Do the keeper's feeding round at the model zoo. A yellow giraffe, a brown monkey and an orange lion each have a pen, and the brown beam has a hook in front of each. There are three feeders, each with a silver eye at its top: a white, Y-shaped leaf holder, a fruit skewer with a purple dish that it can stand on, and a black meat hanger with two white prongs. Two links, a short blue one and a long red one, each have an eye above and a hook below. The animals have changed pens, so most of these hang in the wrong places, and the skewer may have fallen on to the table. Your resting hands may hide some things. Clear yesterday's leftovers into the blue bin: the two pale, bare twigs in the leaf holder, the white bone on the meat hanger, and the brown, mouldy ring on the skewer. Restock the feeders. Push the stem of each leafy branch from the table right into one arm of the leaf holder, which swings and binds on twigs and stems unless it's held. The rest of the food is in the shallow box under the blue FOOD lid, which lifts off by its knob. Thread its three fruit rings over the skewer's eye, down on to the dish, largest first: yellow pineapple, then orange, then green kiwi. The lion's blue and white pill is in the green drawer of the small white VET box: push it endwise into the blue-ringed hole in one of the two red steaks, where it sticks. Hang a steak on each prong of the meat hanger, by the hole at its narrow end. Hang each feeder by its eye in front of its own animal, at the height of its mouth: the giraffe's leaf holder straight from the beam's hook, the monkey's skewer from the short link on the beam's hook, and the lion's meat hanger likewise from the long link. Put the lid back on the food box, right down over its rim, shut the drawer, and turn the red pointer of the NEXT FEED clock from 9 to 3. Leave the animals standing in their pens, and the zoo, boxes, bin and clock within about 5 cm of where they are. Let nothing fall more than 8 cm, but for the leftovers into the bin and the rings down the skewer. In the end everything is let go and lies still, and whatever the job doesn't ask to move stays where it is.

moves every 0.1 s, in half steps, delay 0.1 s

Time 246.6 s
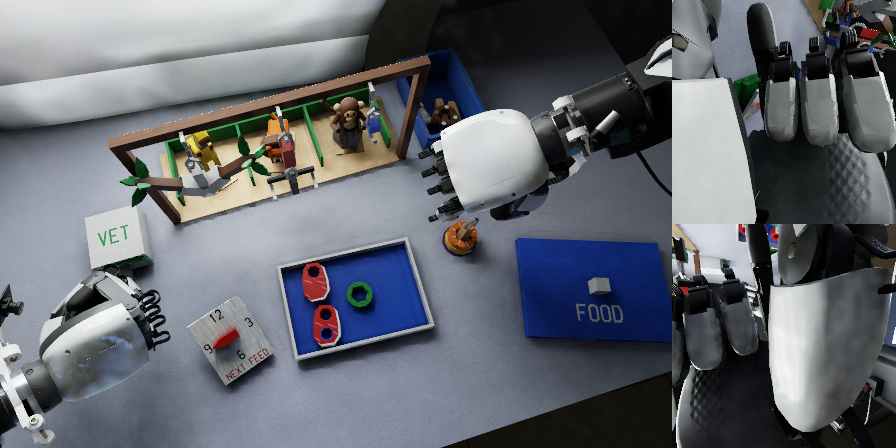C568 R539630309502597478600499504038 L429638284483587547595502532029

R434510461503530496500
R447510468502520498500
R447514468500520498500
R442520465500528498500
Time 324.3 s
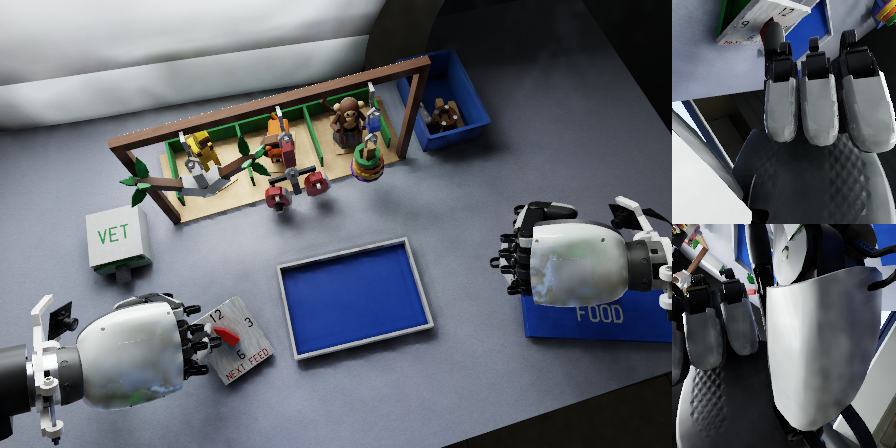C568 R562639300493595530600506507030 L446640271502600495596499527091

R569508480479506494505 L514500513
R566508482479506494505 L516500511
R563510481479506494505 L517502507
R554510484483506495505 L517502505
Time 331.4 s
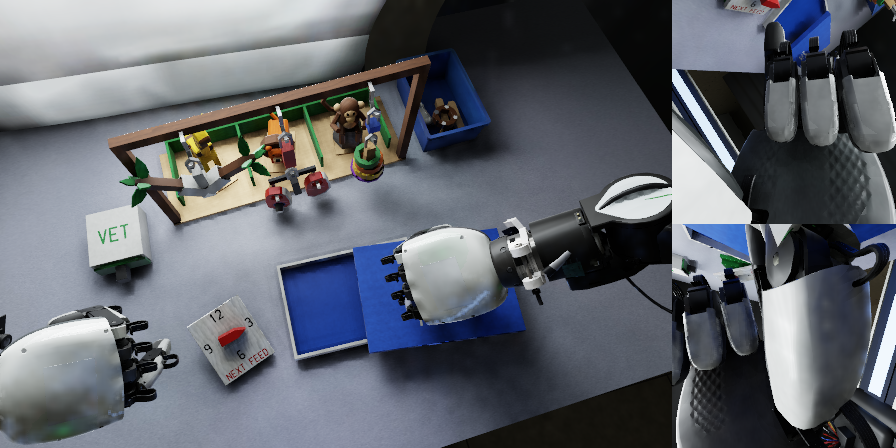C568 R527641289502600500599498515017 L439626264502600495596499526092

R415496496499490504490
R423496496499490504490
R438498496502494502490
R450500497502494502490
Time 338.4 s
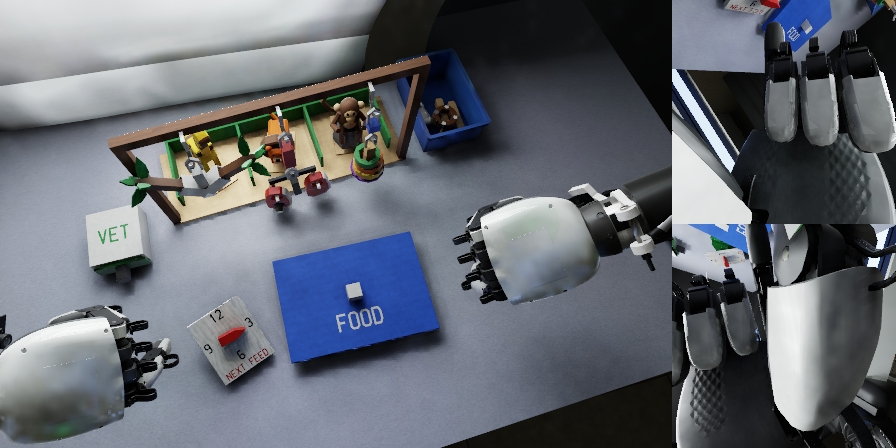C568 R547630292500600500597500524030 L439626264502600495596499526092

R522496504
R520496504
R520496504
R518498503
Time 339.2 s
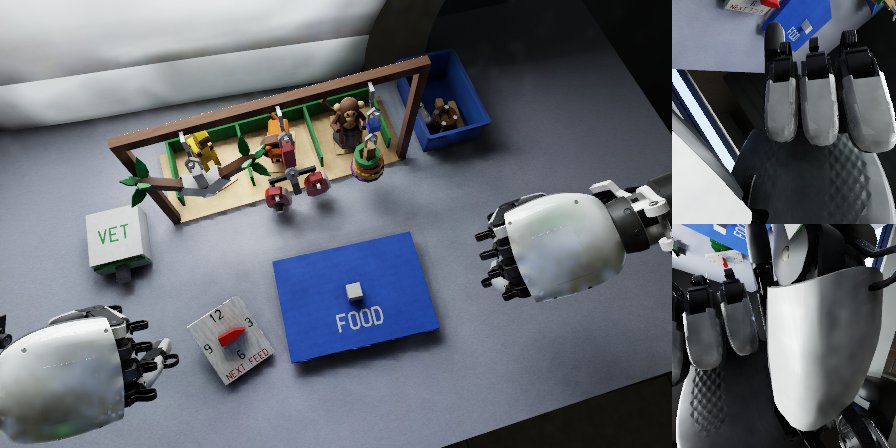C568 R551629293500600500597500523030 L439626264502600495596499526092

hold
hold
hold
hold
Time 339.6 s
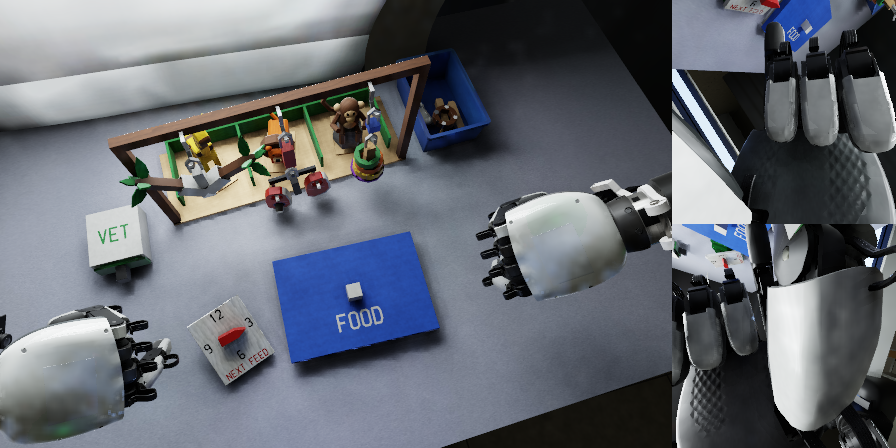C568 R552629293500600500597500523030 L439626264502600495596499526092

hold
hold
hold
hold
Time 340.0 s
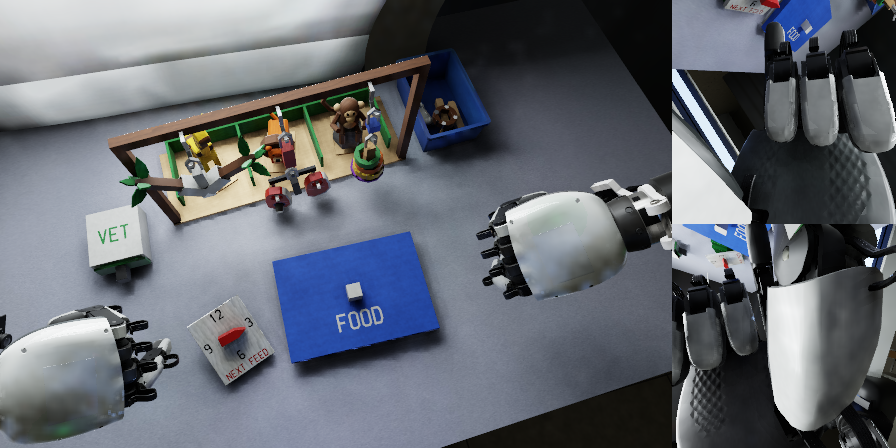C568 R552629293500600500597500523030 L439626264502600495596499526092

hold
hold
hold
hold
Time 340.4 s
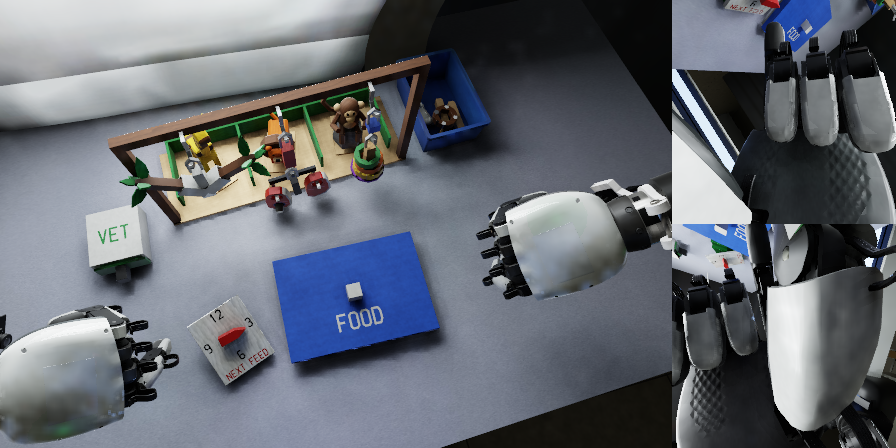C568 R552629293500600500597500523030 L439626264502600495596499526092

done
